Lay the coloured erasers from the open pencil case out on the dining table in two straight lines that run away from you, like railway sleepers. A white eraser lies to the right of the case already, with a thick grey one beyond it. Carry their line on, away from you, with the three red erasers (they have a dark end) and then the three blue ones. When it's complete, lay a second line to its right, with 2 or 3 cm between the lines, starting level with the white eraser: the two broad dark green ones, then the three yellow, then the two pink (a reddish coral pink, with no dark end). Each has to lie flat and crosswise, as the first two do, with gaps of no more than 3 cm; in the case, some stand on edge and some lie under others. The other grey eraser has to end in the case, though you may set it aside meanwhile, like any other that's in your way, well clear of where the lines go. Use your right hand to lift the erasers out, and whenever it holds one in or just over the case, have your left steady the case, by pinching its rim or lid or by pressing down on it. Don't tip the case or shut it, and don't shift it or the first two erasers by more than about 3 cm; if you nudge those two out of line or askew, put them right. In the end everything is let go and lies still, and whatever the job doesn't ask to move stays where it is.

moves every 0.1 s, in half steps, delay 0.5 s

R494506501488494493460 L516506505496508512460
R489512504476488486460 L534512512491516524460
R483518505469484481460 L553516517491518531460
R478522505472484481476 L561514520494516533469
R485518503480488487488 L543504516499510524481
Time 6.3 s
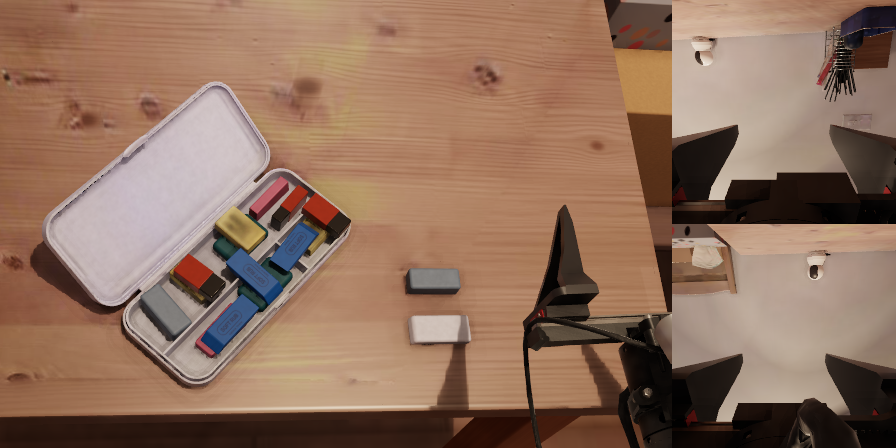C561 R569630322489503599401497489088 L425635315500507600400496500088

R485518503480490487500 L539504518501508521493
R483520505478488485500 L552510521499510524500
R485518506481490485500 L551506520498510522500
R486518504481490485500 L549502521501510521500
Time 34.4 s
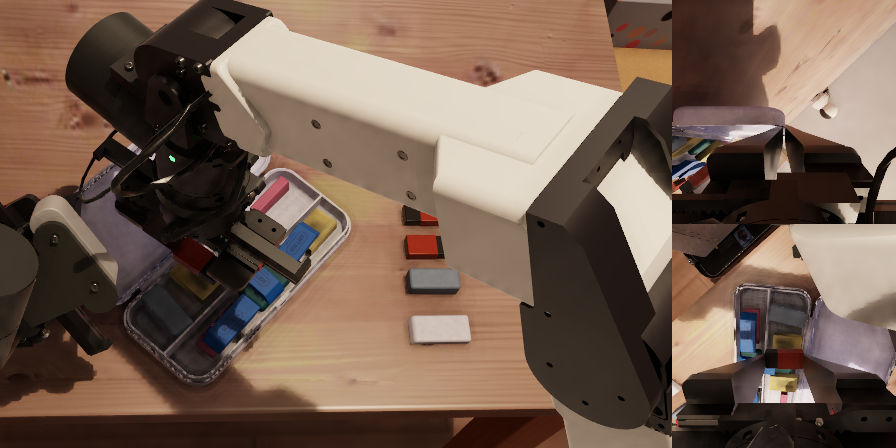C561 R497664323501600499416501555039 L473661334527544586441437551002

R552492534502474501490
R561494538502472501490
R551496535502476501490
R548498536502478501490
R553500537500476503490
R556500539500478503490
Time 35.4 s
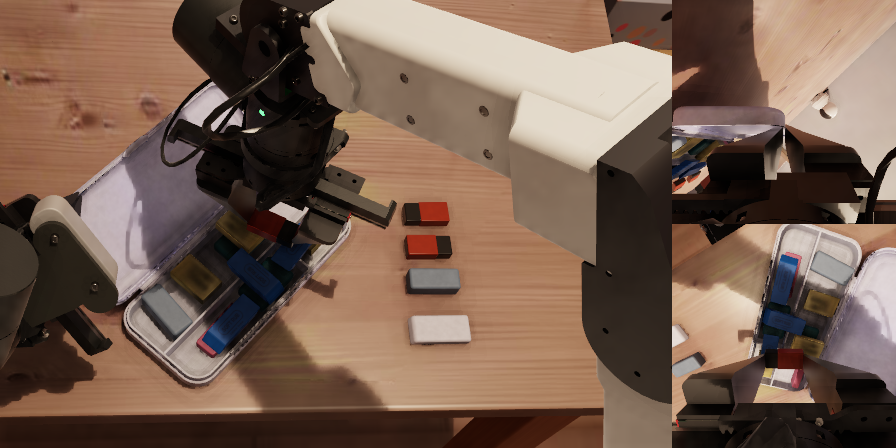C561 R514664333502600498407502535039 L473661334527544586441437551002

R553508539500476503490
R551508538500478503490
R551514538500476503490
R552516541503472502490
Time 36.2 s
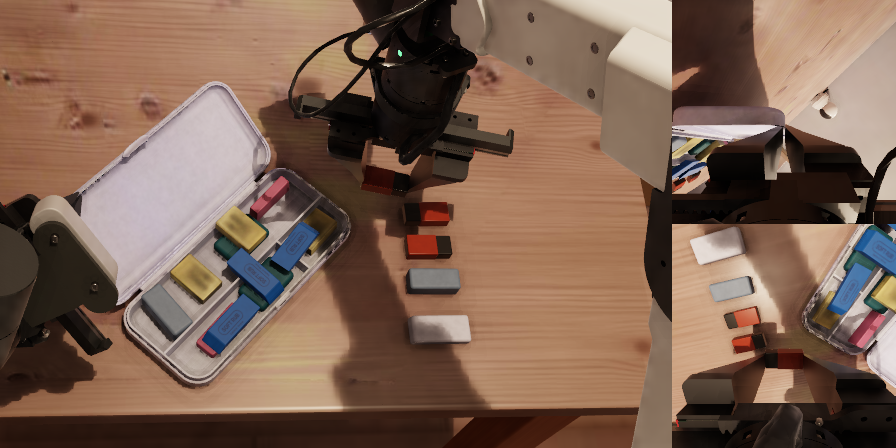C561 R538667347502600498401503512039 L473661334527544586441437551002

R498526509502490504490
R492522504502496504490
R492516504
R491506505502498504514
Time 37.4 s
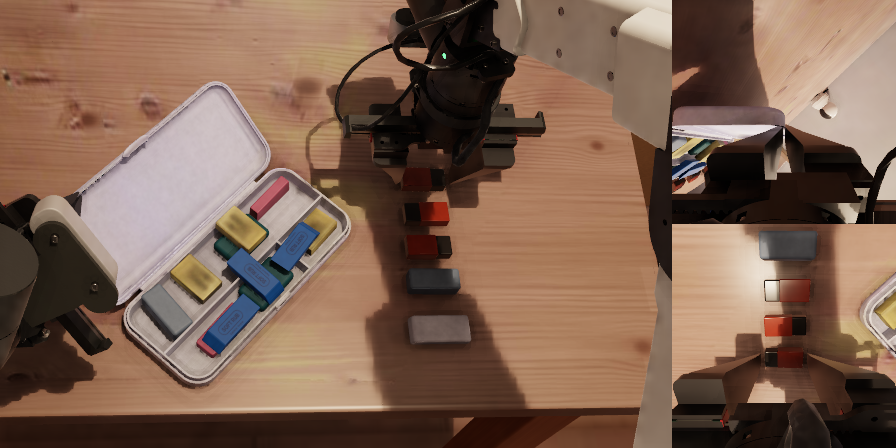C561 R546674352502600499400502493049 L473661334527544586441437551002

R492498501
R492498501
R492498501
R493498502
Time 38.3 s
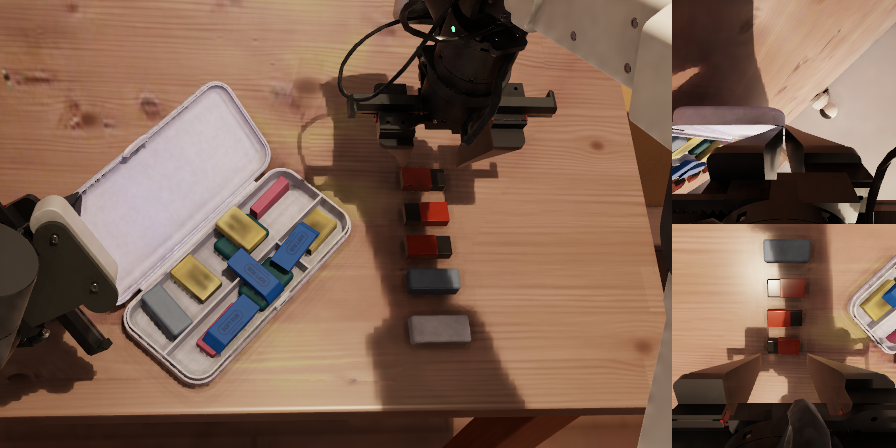C561 R546668352502600499400502493049 L473661334527544586441437551002

hold
R497492495502516501484
R492486491502532501484
R485484483500540500491
R485488478497538500500
R487492477497530500500
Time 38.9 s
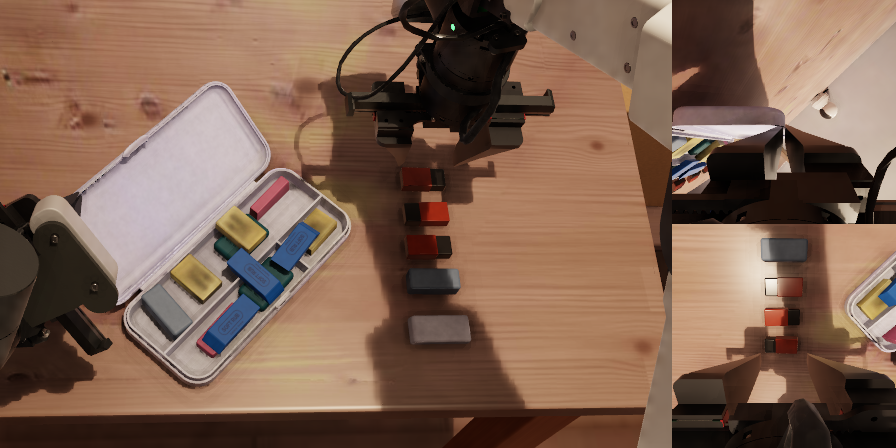C561 R545667352501600499400501493046 L473661334527544586441437551002

R487486477498536499500
R481478475498542499500
R489484481498530499500
R500494490498516499500
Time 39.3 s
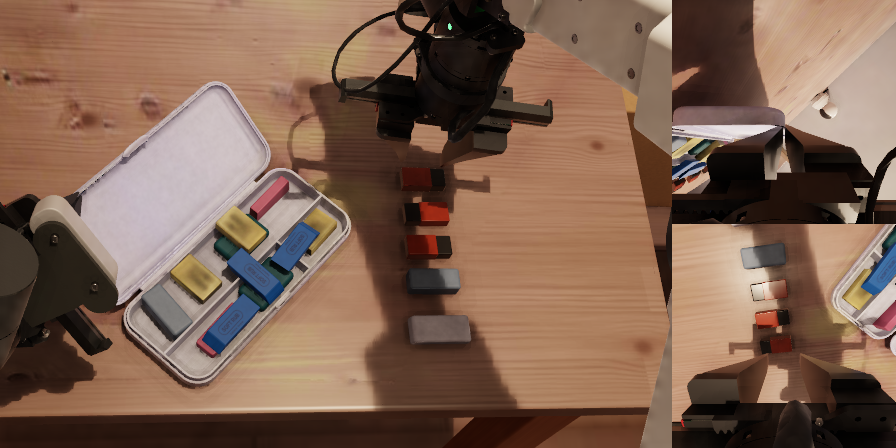C561 R543665350500600500401500511034 L473661334527544586441437551002

R505502497498506499500
R505500497
R504500498
R504500498
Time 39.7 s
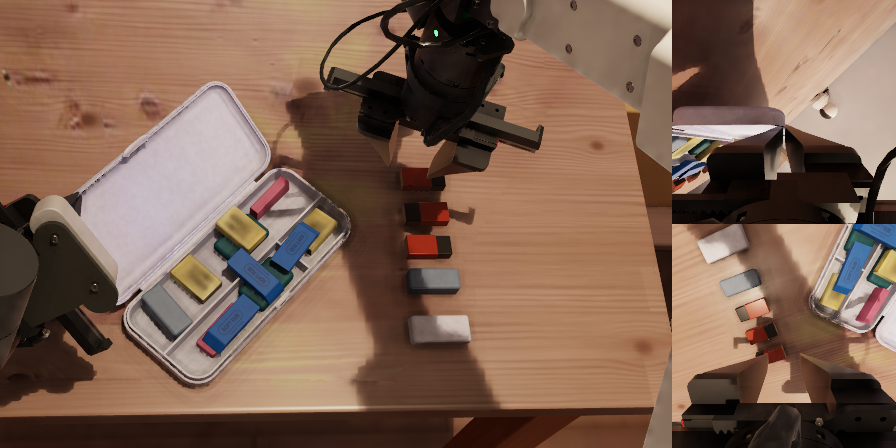C561 R539662347500600500405500531034 L473661334527544586441437551002

R504500498
hold
hold
hold
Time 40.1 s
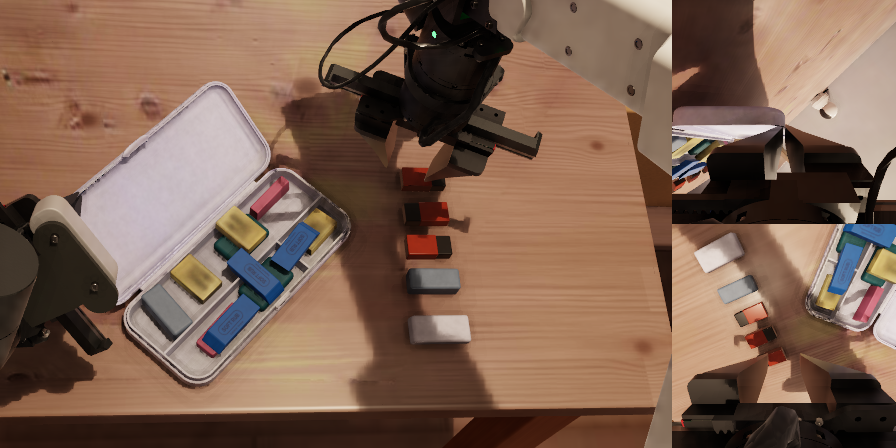C561 R539662347500600499405500532034 L473661334527544586441437551002

hold
R486500489501506498500
R470502479501512498500
R449502468500514500500
R439504462502514501500
R452502470502510501500
R451504472502510501500
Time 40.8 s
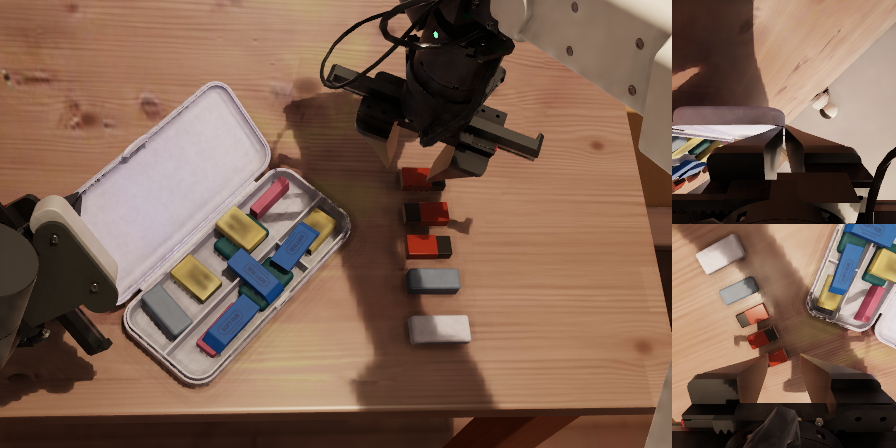C561 R539662346501600499406501534034 L473661334527544586441437551002

R445506467502512501500
R445508467502510501500
R449512468502512501500
R446516465500516500500
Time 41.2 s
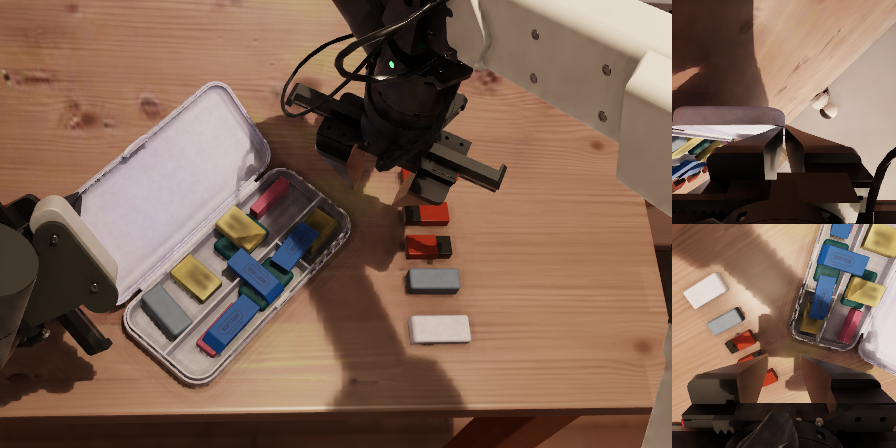C561 R529663338501600499409501541034 L473661334527544586441437551002

R454522471500516500500
R470526484500516500500
R487524494500512500500
R494522498
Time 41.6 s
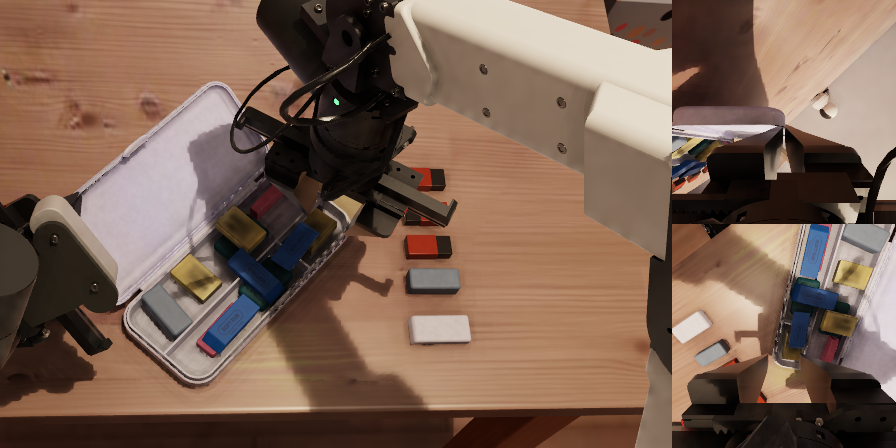C561 R521664333500600499411501546034 L473661334527544586441437551002

R496522499
R497524500
R497522500
R497518500
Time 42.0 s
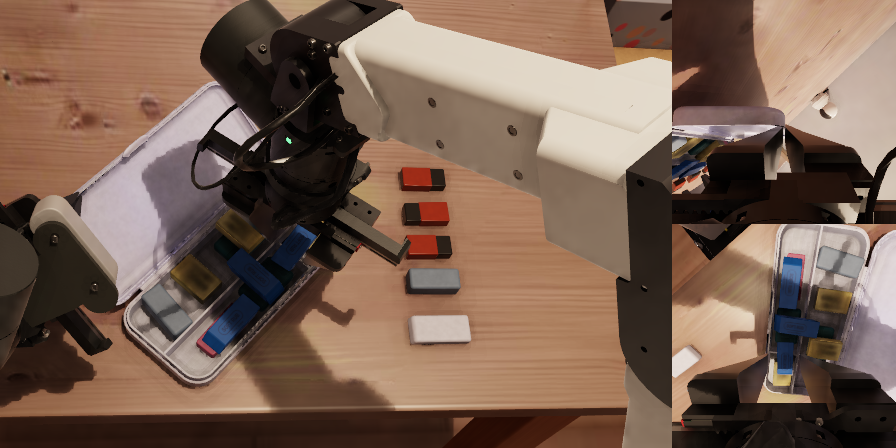C561 R515668329500600499416501554034 L473661334527544586441437551002

R497510500503498500476
R497504500501498498476
R497502500501498498487
R499500502500498500492
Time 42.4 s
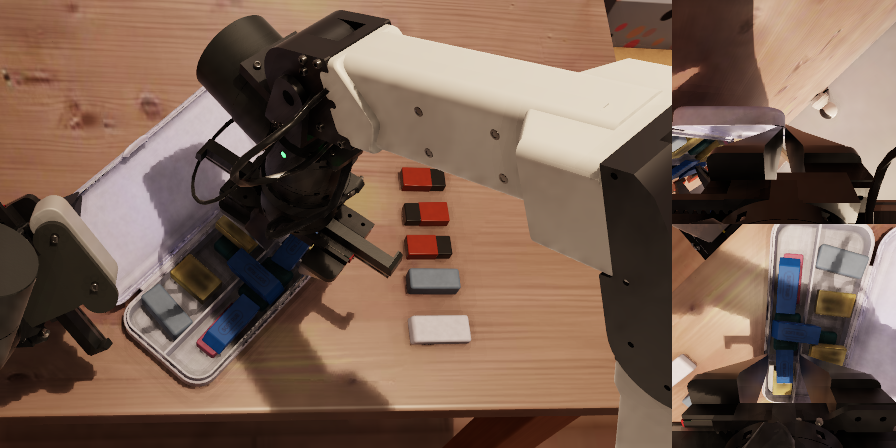C561 R515671328500600499416501555034 L473661334527544586441437551002

R500490500500498500492
R500480500500500500492
R500462500
R498450499
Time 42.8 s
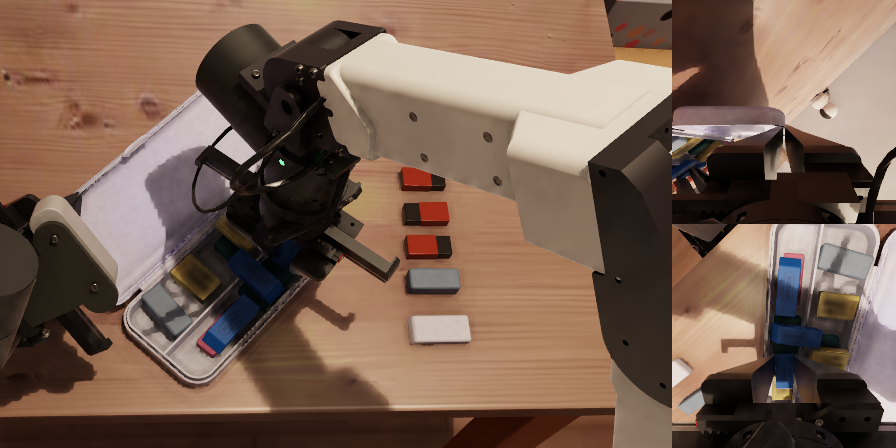C561 R514672329500600499416501555019 L473661334527544586441437551002

R500466497
R501486496
R502498497
hold
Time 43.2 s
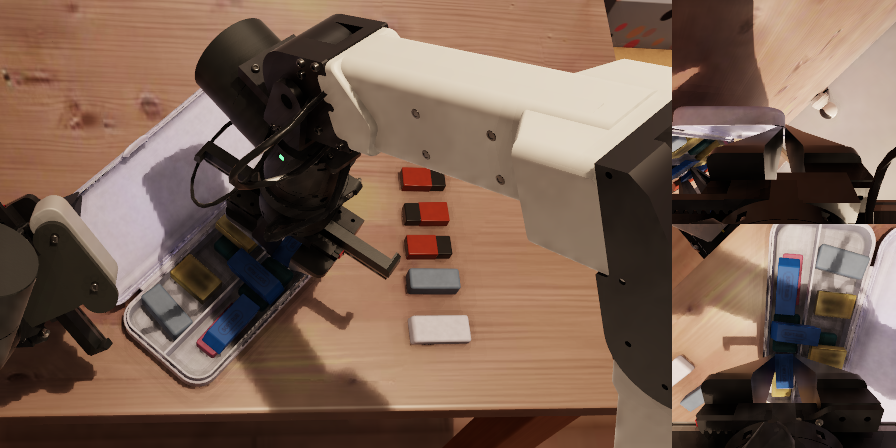C561 R514668329500600499416500555019 L473661334527544586441437551002

hold
hold
R510494510500514500490
R518490522500530500490
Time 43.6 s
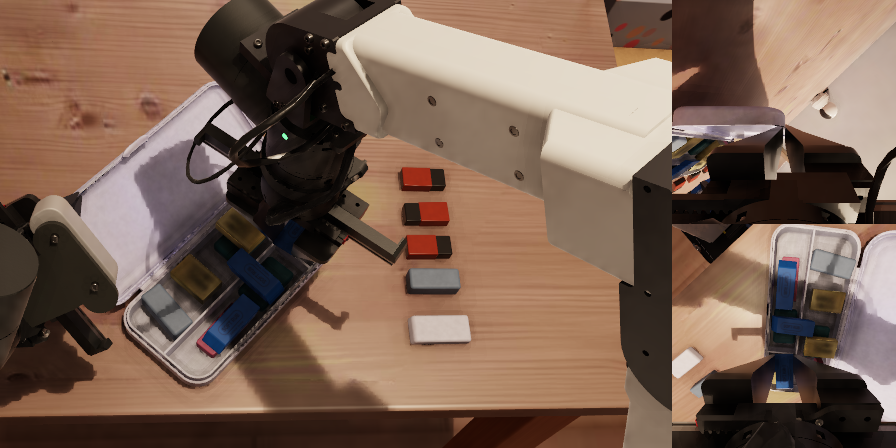C561 R514665329500600499416501555019 L473661334527544586441437551002

R535494540500540500490
R546498552500542500490
R551506558500542500490
R551508558498540499490
R534506537498526499490
R534508537498526499490
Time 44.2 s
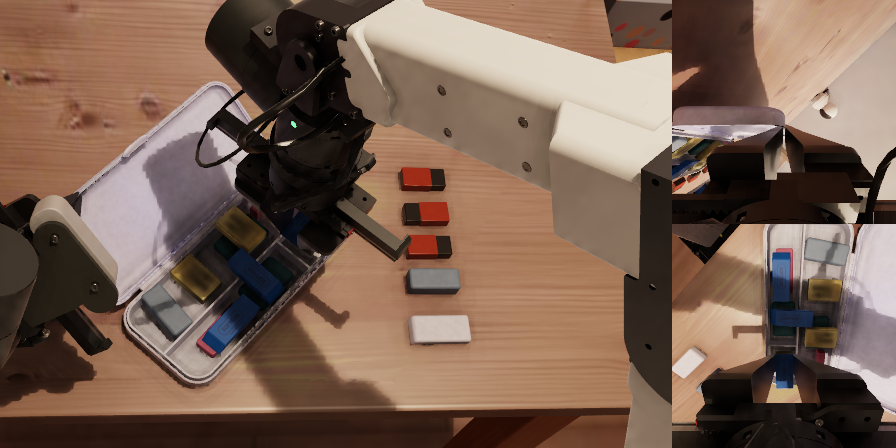C561 R517663332500600499425500566018 L473661334527544586441437551002

R541510545500530500490
R536510538500526500490
R536514538500526500490
R537516547500532500490
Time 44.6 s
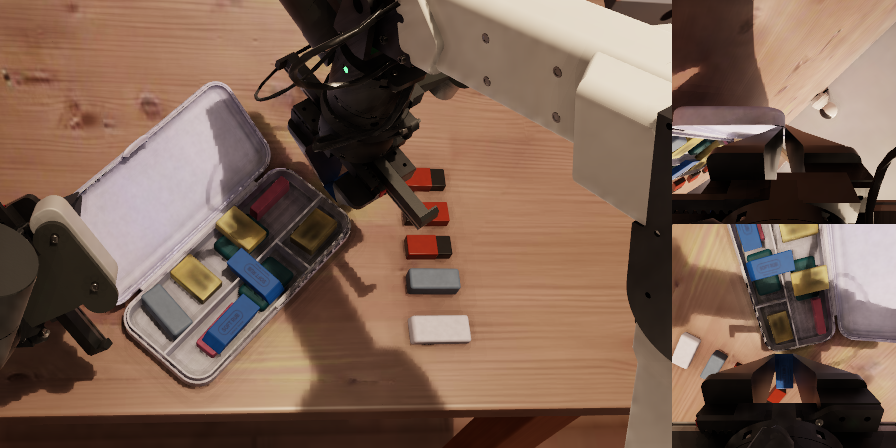C561 R526664344500600500444500583018 L473661334527544586441437551002

R533514536500526500490
R531518535499528502490
R530524539499532502490
R530532534499540502490
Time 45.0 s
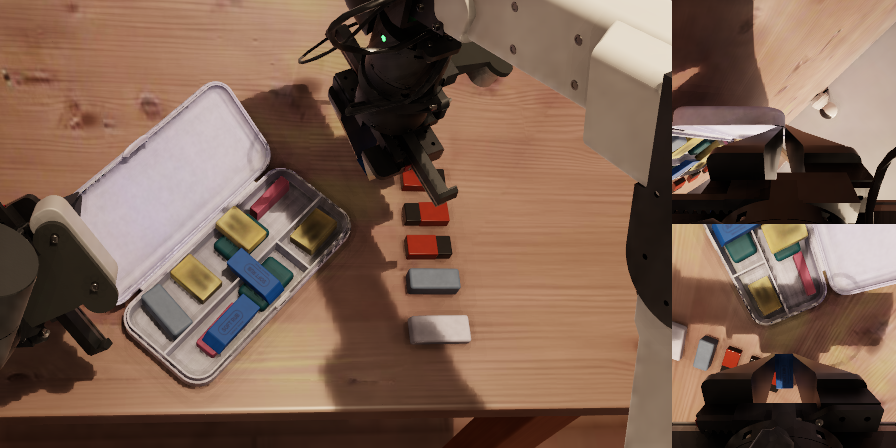C561 R532665350500600500456500590018 L473661334527544586441437551002

R521530522499542502490
R504528511499526502490
R501530506500512500490
R499524502
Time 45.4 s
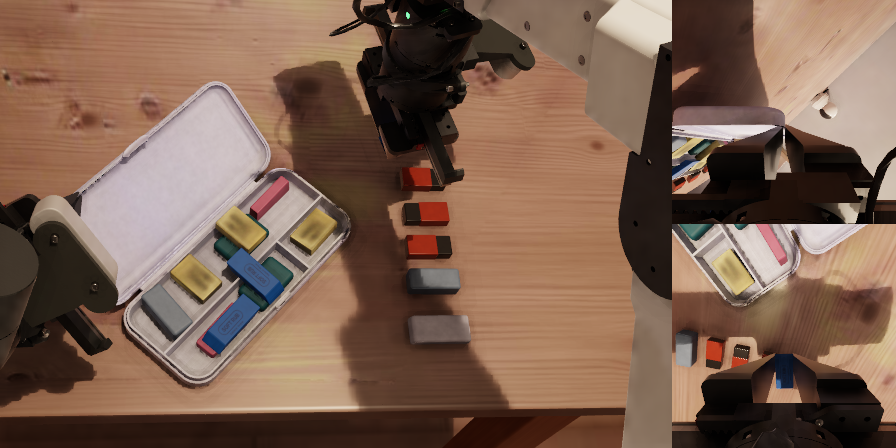C561 R539669358500600500474500597018 L473661334527544586441437551002

R500520500
R500512500500502500514
R500508500499500502508
R501496498499500502505
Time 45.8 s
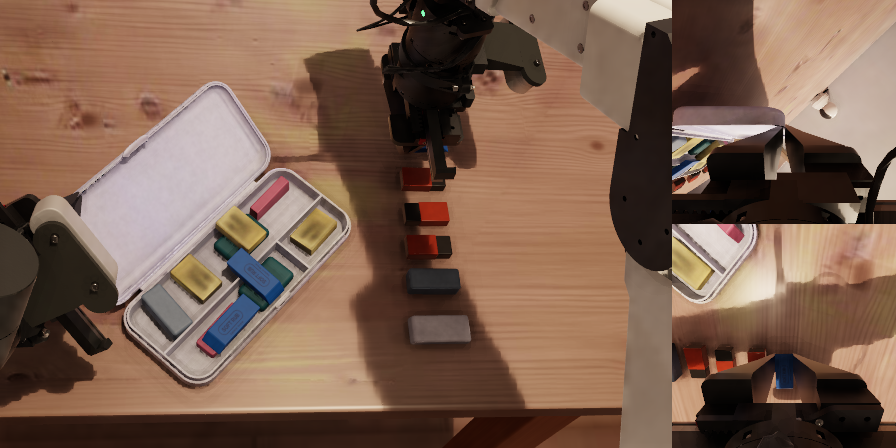C561 R541674361500600500492500600018 L473661334527544586441437551002

R501488498
R501466498
R501448498
R501464496
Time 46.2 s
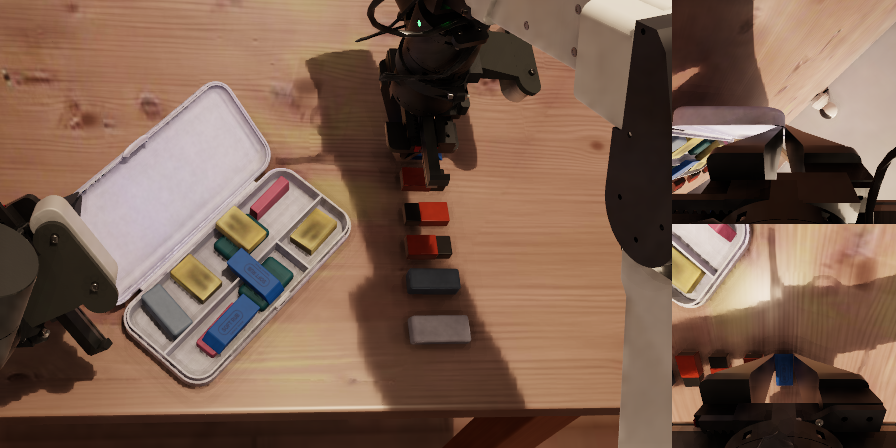C561 R541675361500600500492500600027 L473661334527544586441437551002

R502488494
R501502496
R501504496
R500504497
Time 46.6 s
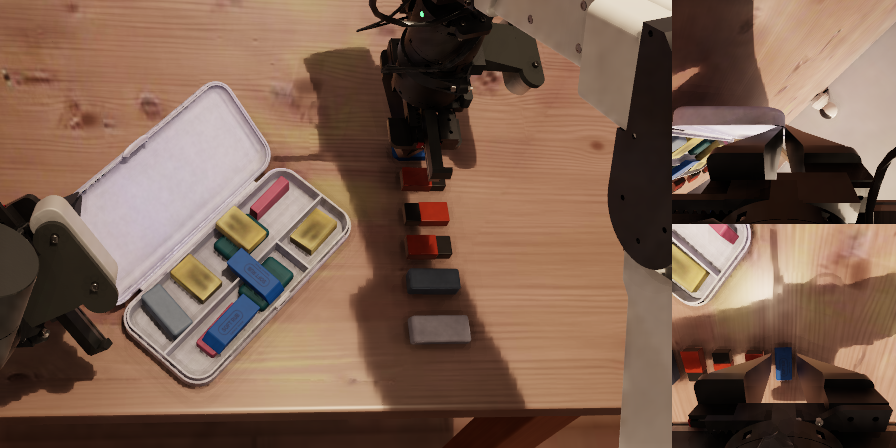C561 R541669362500600501492499600026 L473661334527544586441437551002

R500504497
hold
hold
hold
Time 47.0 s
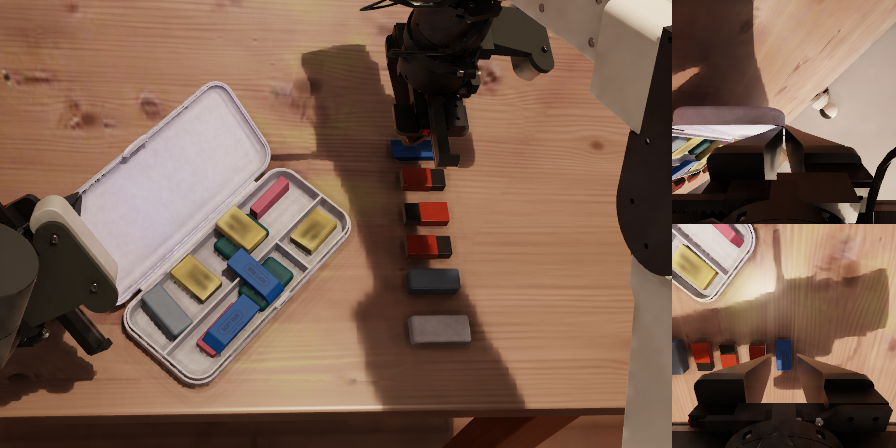C561 R541668361500600500492500600026 L473661334527544586441437551002

hold
hold
hold
R488494480500484500504
R474490462500470500500
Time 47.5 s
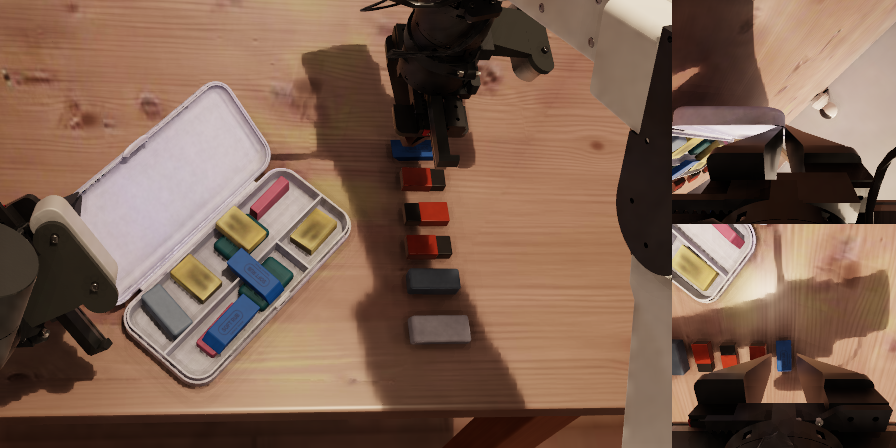C561 R541668361499600500493500600026 L473661334527544586441437551002

R457486448503464500500
R451488446504464501500
R456492453503470500500
R461494456503472500500
R465494460504474501500
R469494465504476501500
R476494479504482501500
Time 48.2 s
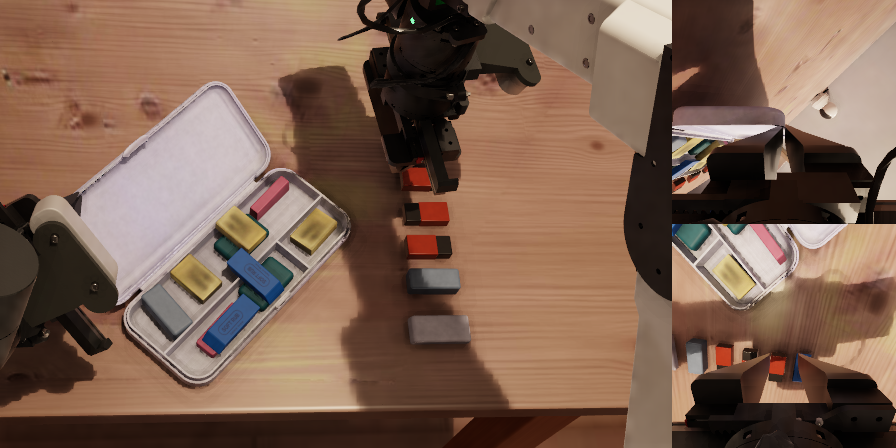C561 R535667351500600498474502596030 L473661334527544586441437551002

R471480472504474501500
R466464463504462501500
R475470473503470500500
R493486489501486498500
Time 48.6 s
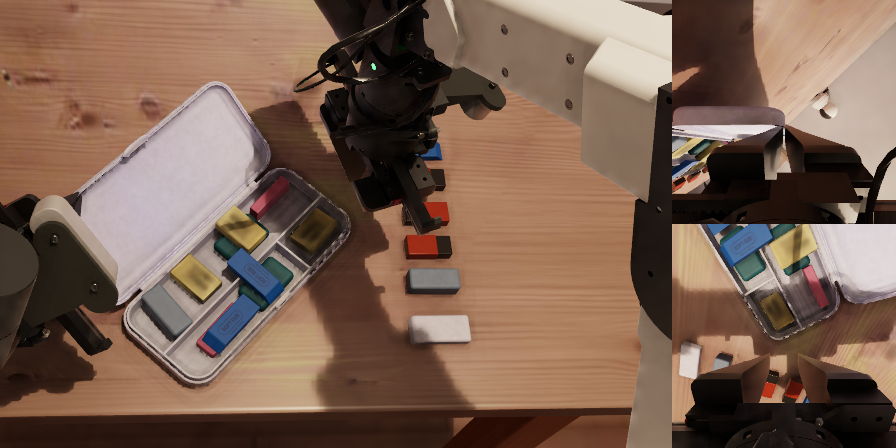C561 R529667342500600497458502591030 L473661334527544586441437551002

R500496500
R500496503
R500496503
R499496504
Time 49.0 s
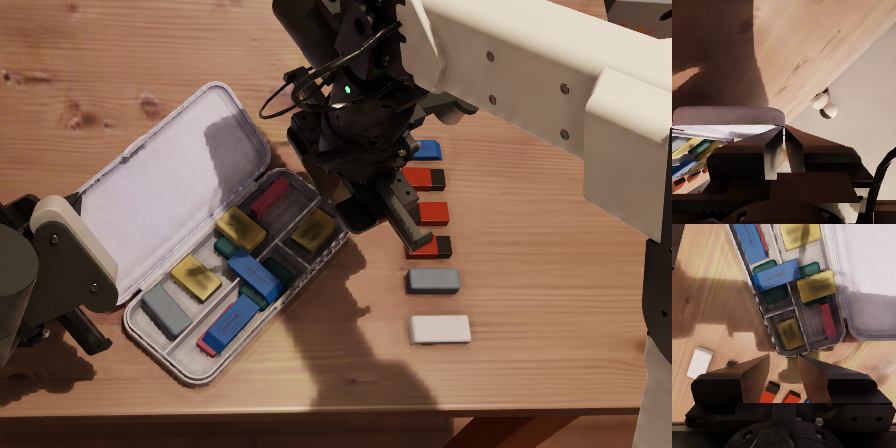C561 R523663336500600498443501582030 L473661334527544586441437551002

R500496503
R499496502
hold
hold
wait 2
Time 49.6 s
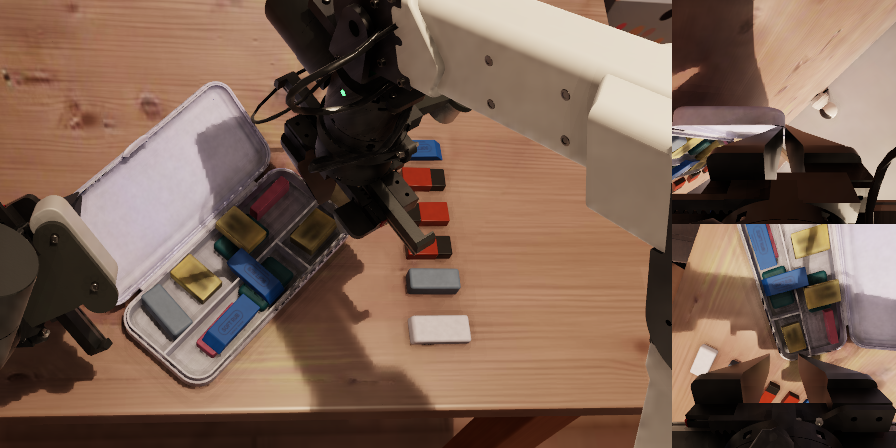C561 R524663336500600498442502581030 L473661334527544586441437551002

R482502484502492501500
R468502467500484500500
R453506450500482500500
R451508446500484500500
R449510445500486500500
R451514446502486501500
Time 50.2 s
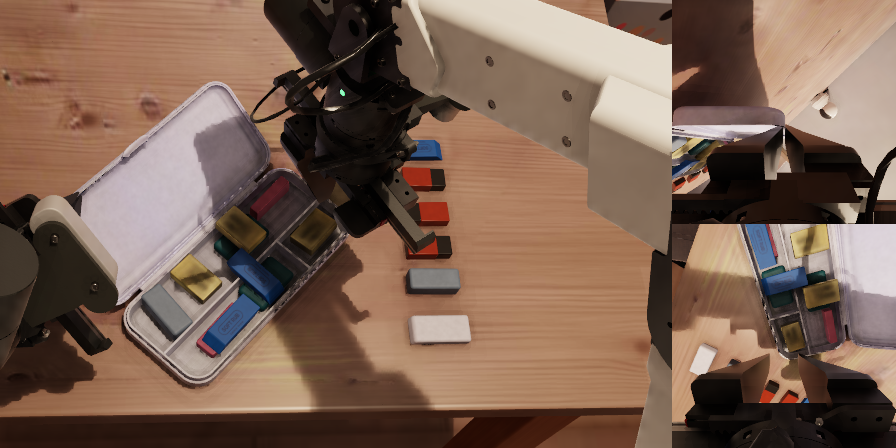C561 R523663335501600499441501581030 L473661334527544586441437551002

R451516446502486501500
R461514459499490502500
R471520472500488500500
R480528477500484500500
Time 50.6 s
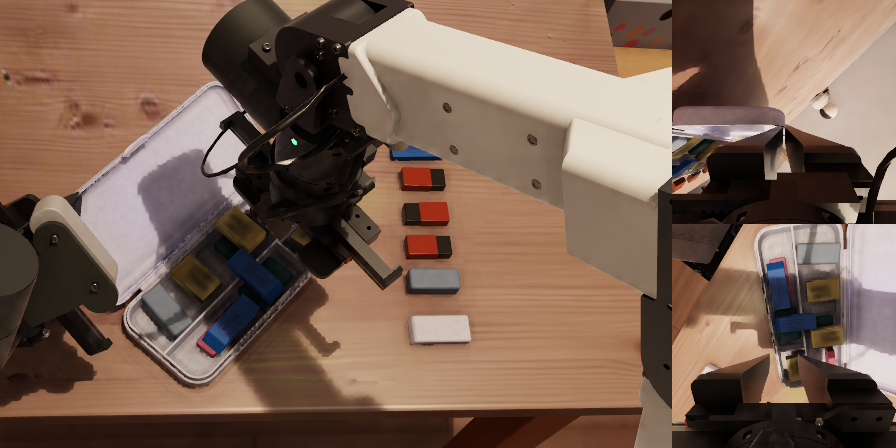C561 R513664325501600499431501572030 L473661334527544586441437551002

R487534484500488500500
R495534496
R499528502
R500522503
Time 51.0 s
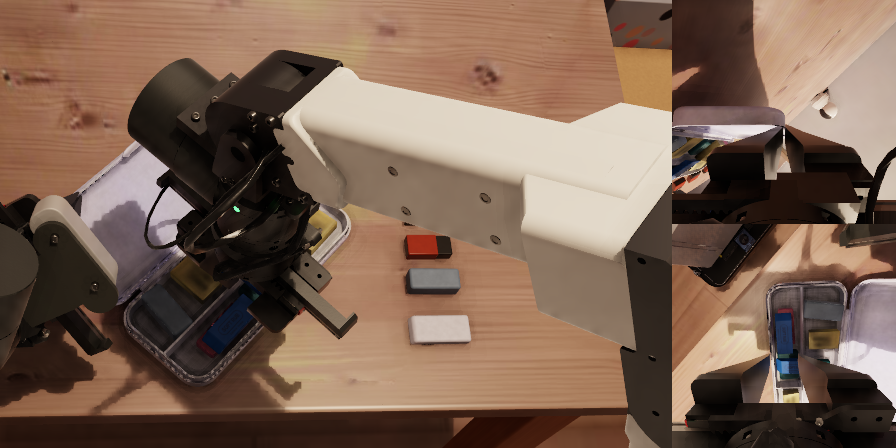C561 R506666316500600500424500565030 L473661334527544586441437551002

R502512501500500500480
R502506501500500500480
R502502501498500499488
R502502501498500499492
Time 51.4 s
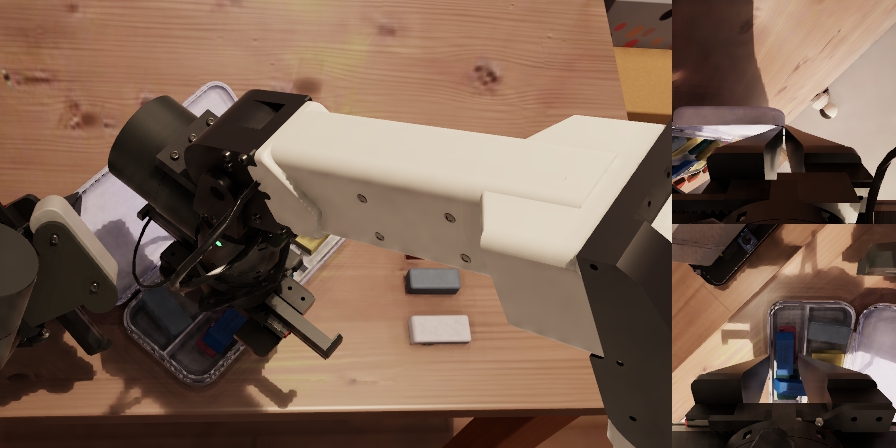C561 R504671314500600500421500561030 L473661334527544586441437551002

R503492500498500499492
R503482500498500499492
R503466500
R504454498
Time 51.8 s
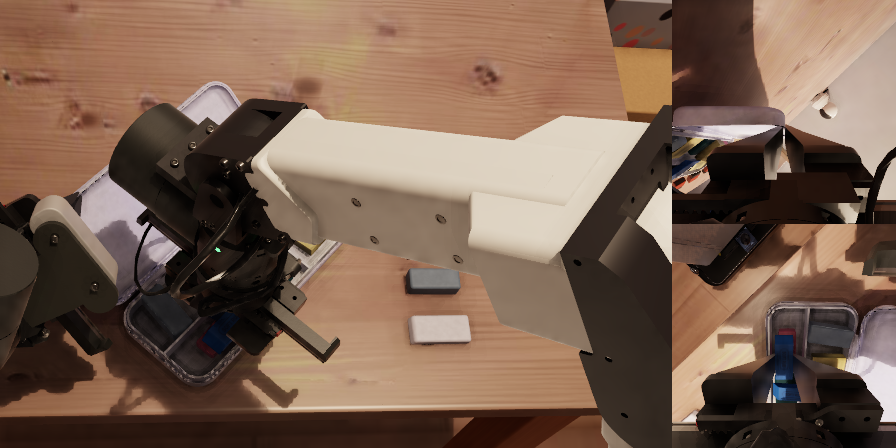C561 R504672314500600500421500561018 L473661334527544586441437551002

R504468498
R505488497
R504500498
hold
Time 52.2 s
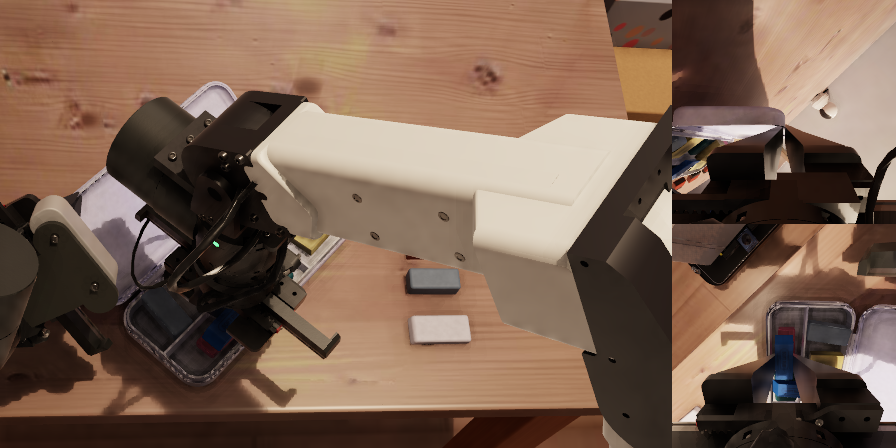C561 R504669314500600500421500561018 L473661334527544586441437551002

hold
hold
R508498506500484500490
R512496514500468500490
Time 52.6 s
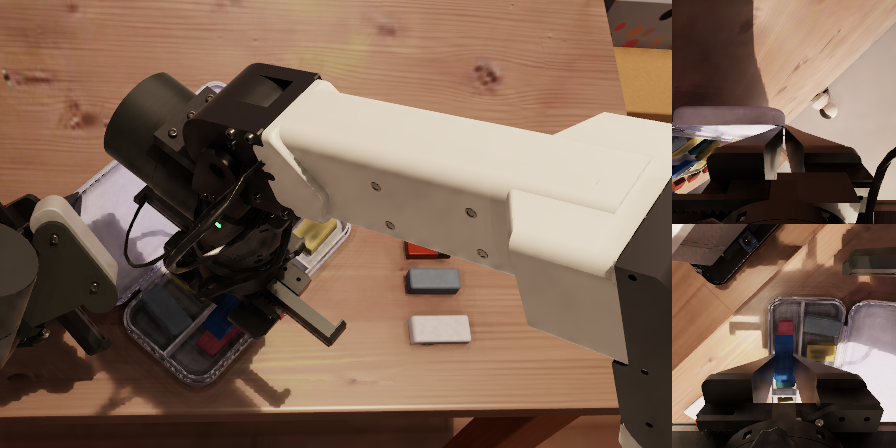C561 R504665314500600500421500561018 L473661334527544586441437551002

R519494525500458500490
R524494531500454500490
R529496538500454500490
R529498541500452500490
R527500539500452500490
R527502539500452500490
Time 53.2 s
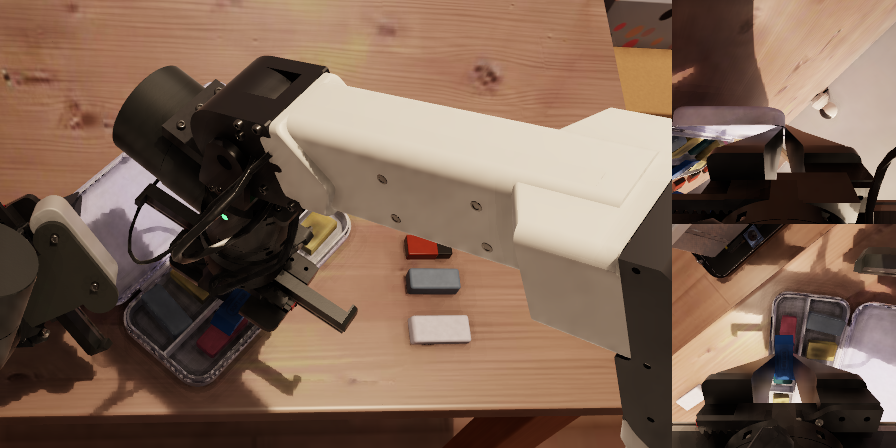C561 R506664317501600500412501548018 L473661334527544586441437551002

R527502539500452500490
R527502539500452500490
R527502539498452499490
R527502539500452500490
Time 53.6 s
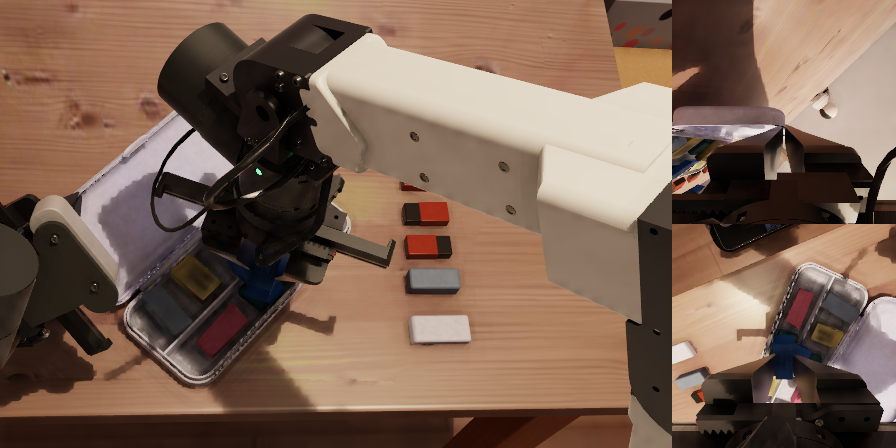C561 R512664324501600500402501522018 L473661334527544586441437551002

R527504539500452500490
R527504539500450500490
R526504541500450500490
R526504541500452500490
